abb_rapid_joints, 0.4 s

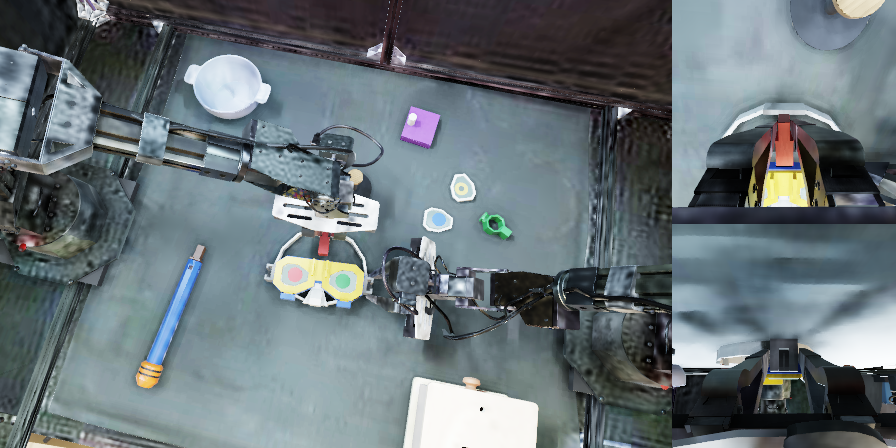R joints -4 14 53 -11 -33 5, 0 -57 22, -6 81 -59, -100 -7 0, 26. L joints 11 24 6 0 60 -86, 71 40 37, 1 0 -100, 8 -100 0, 9. Camera -101 -10 727, 26 5 -96, 21 -98 1
T_ROB_R: MoveAbsJ [-3.9,13.9,53.4,-11.3,-32.8,5.0], vmax, fine, tool0;
T_ROB_R: g_MoveTo 25.9;
T_ROB_L: MoveAbsJ [10.8,24.0,5.5,0.5,60.2,-85.6], vmax, fine, tool0;
T_ROB_L: g_MoveTo 8.8;

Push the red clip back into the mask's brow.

T_ROB_R: g_MoveTo 0.0;
T_ROB_L: MoveAbsJ [10.3,23.7,5.8,-0.1,60.2,-85.2], vmax, fine, tool0;
T_ROB_L: g_MoveTo 0.0;
